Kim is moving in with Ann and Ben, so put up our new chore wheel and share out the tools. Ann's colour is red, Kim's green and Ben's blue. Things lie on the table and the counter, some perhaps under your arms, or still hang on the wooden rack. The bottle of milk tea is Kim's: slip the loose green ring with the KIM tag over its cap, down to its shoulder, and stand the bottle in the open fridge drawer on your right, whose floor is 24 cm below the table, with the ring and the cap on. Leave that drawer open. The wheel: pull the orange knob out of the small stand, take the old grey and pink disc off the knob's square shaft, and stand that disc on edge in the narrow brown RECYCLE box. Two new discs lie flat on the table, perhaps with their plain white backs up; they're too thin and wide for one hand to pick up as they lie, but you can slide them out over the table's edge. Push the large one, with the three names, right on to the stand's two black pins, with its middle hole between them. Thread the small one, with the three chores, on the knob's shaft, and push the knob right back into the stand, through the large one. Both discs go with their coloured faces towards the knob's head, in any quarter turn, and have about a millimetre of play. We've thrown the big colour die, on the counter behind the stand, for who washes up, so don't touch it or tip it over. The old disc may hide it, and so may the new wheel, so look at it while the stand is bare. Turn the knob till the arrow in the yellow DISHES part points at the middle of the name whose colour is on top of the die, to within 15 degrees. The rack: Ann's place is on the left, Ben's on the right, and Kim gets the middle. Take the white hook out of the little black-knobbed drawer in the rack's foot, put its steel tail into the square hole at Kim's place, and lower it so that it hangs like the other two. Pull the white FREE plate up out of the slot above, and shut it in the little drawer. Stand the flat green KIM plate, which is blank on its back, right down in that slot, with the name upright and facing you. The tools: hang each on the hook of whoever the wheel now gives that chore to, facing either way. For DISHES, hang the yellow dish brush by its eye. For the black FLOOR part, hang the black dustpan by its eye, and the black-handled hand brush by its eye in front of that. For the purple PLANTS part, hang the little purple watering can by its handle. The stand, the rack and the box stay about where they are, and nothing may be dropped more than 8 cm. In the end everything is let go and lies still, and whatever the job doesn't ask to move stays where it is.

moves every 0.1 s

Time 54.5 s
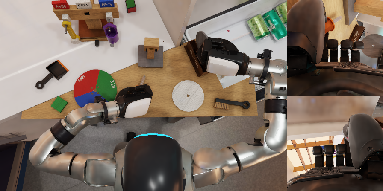C580 R551678329474572565408502462004e582655253 L494714298517581556405498532023e426674241

hold
hold
hold
R498511498 L500500500500500500529
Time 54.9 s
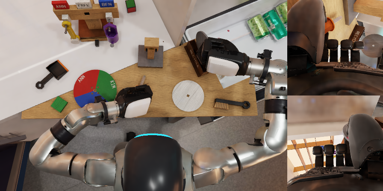C580 R551679329474572565407501462003e582655253 L494714298517581556405498532024e426674241

R497520497500500501500 L500500500500500500529
R496517498 L500500500500500500517
R497512500 L500500500500500500505
R497512501
